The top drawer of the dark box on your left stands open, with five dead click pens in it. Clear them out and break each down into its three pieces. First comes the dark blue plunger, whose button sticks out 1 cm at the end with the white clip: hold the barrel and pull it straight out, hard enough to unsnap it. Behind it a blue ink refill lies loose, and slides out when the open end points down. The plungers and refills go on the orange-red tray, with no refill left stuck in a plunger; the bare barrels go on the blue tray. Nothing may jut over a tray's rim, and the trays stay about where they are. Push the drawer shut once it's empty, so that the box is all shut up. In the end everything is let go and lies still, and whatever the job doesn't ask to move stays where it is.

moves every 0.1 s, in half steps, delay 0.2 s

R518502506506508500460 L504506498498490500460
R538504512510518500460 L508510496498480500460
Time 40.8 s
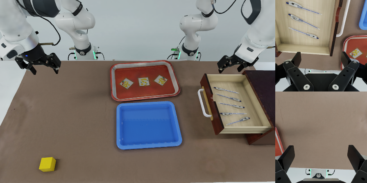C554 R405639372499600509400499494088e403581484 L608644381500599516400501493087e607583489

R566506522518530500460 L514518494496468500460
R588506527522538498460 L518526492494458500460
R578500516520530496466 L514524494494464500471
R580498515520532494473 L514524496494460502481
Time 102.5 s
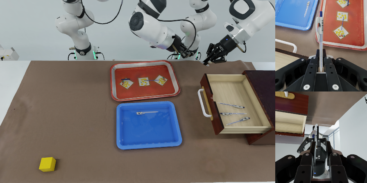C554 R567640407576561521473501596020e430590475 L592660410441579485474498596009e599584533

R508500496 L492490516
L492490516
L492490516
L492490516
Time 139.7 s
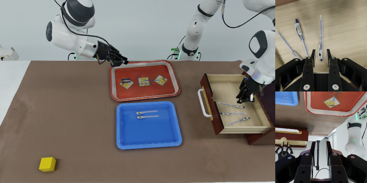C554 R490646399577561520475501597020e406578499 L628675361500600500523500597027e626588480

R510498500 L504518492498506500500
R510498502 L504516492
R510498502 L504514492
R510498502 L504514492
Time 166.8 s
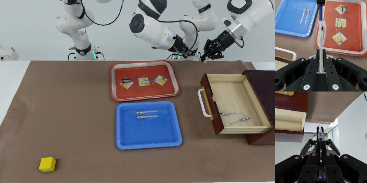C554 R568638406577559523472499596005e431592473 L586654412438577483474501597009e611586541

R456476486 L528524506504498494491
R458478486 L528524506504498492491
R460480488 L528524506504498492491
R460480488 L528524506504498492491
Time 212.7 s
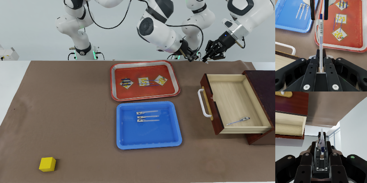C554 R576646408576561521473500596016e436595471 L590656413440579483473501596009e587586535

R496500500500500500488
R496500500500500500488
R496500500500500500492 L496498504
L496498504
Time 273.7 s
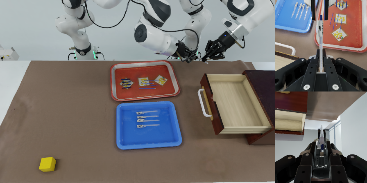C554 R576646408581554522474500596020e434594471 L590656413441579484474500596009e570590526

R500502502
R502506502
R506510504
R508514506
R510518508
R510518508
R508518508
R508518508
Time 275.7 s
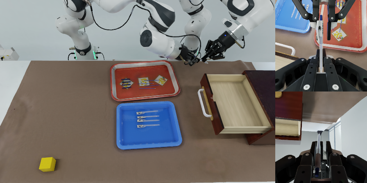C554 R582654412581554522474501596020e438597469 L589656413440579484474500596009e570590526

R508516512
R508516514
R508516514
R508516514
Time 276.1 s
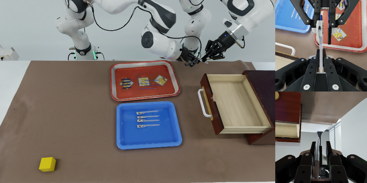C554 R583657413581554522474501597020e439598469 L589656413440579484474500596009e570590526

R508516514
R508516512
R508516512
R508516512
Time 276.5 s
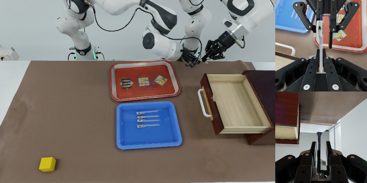C554 R585660414581554522474500596020e440599469 L589656413440579484474500596009e570590526

R508514512
R508514512
R508514512
R508514512
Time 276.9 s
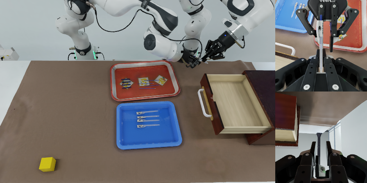C554 R586662415581554522474500596020e441600468 L589656413440579484474500596009e570590526

R510514512
R510514512
R510514512
R510512512
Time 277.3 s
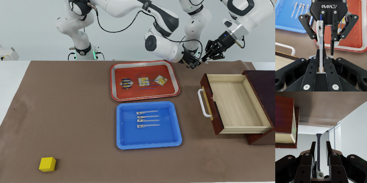C554 R587665416581555522474500596020e442601468 L589656413440579484474500596009e570590526

R510512510
R510512510
R512512510
R512512510
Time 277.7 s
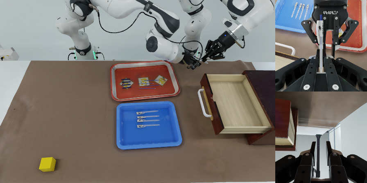C554 R589667418581555522474500596020e443602468 L589656413440579484474500596009e570590526

R514510510
R514510510
R514510508
R514508508
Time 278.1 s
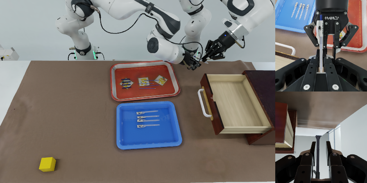C554 R590670419581555522474500596020e444603467 L590656413441579484474500596009e570590526

R514508508
R516508508
R516508508
R516508508
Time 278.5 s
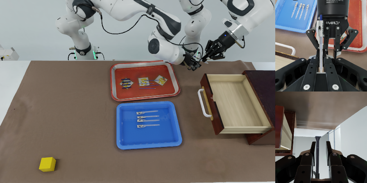C554 R591672420581555522474500596020e445604467 L590656413441579484474500596009e570590526

R514504506
R510498502
R508494500
R506492500
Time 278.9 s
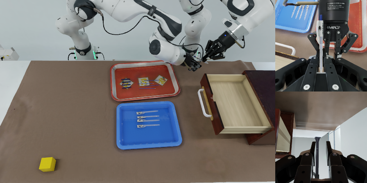C554 R593674421581555522474500596020e446605467 L590656413441579484474500596009e570590526

R504492500
R504492502
R504492502
R504492502
R504492502
R504494500
hold
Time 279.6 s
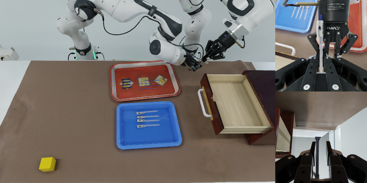C554 R593674421581555522474500596020e447605467 L590656413441579484474500596009e570590526

hold
hold
hold
hold
hold
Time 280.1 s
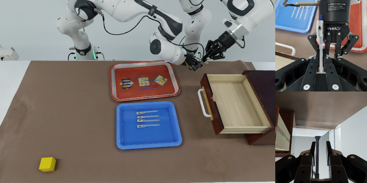C554 R594674422581554522474501597020e447605467 L590656413441579484474500596009e570590526

hold
hold
hold
hold
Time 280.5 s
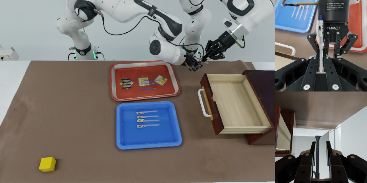C554 R594674421581554522474500597020e446605466 L590656413441579484474500596009e570590526

R502506504
R504510506
R508514508
R510516508
R512518506
R512516506
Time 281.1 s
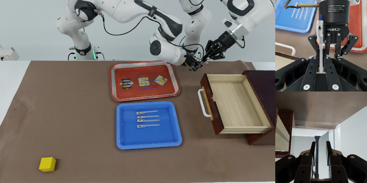C554 R594675422581554522473500596020e447606466 L590656413441579484474500596009e570590526

R514516506
R516516508
R516516508
R516516510
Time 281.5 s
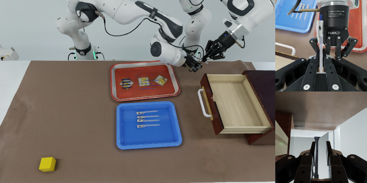C554 R595677423581554523473500596020e448607465 L590656413441579484474500596009e570590526

R516516510
R516516508
R518516508
R518514508
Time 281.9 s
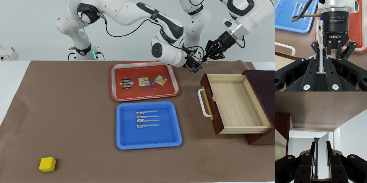C554 R596679424581554523473500596020e449608465 L590656413441579484474500596009e570590526

R518514508
R518514510
R518516510
R518516510
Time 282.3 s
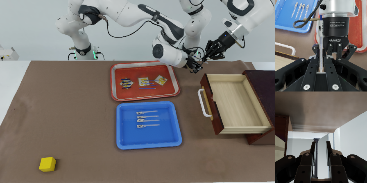C554 R598682425581554523473500596020e450610465 L590656413441579484474500596009e570590526

R516516508
R516514508
R516514508
R518514508
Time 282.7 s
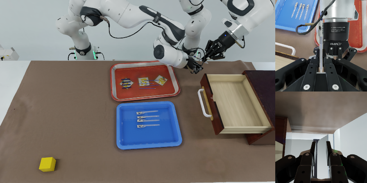C554 R599684426581554523473500596020e452611465 L590656413441579484474500596009e570590526

R518514510
R518514510
R518514510
R518514508
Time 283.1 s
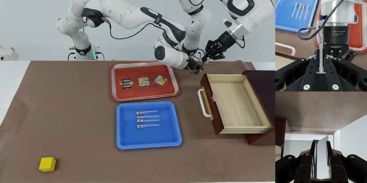C554 R601687427581554523473500596020e453613464 L590656413441579484474500596009e570590526

R518514508
R518514508
R518514510
R518514510
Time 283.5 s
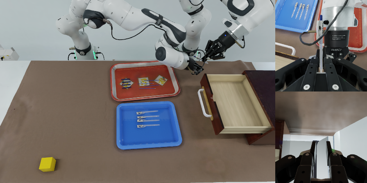C554 R602689428581554523473500596020e454614464 L590656413441579484474500596009e570590526

R518514510
R518514510
R520514510
R520514510
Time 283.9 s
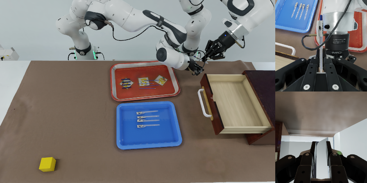C554 R604691430581554523473500596020e456616464 L590656413441579484474500596009e570590526

R520514510
R518514510
R518514508
R518514508
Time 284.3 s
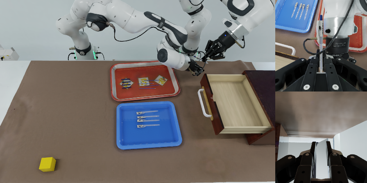C554 R605694431581554523473500596020e457618464 L590656413441579484474500596009e570590526

R518514510
R520514510
R520514510
R520514510
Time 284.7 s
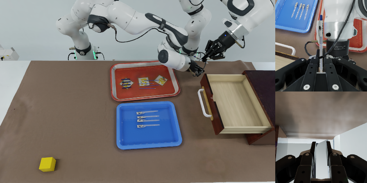C554 R607696432581554523473499596020e458620464 L590656413441579484474500596009e570590526

R520514510
R520514510
R518514510
R518512510
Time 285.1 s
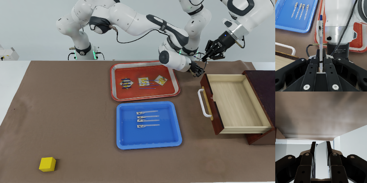C554 R608699433581554523473499596020e460622464 L590656413441579484474500596009e570590526

R516508508
R516508508
R518510508
R516506508
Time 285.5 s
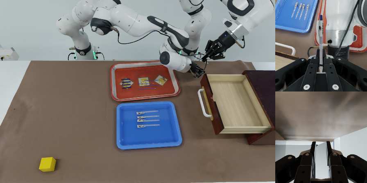C554 R610701434581554523473499596020e461624464 L590656413441579484474500596009e570590526

R512504506
R510500504
R508498504
R508498504
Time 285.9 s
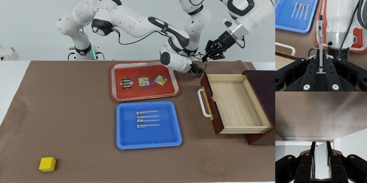C554 R611702434581554523474499596020e462625465 L590656413441579484474500596009e570590526

R508498504
R508498504
R508498504
R508500504
R508500504
R506500504
R504500502
R504500502
hold
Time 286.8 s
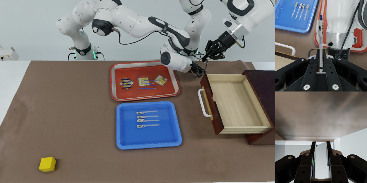C554 R611701435581554523474499596020e462625465 L590656413441579484474500596009e570590526

hold
hold
hold
hold
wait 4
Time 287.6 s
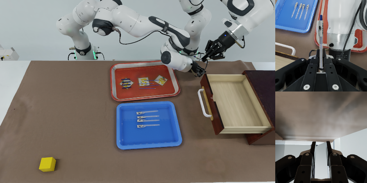C554 R612701435581554522474500596020e462625465 L590656413441579484474500597009e570590526

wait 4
R502506502
R506510504
R508514506
R512516508
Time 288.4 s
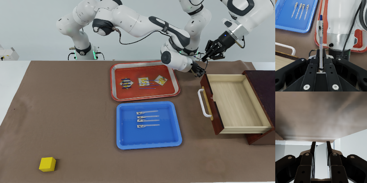C554 R612702435581554522474501596020e463625466 L590656413441579484474500597009e570590526

R514516508
R514516506
R514516506
R512516504
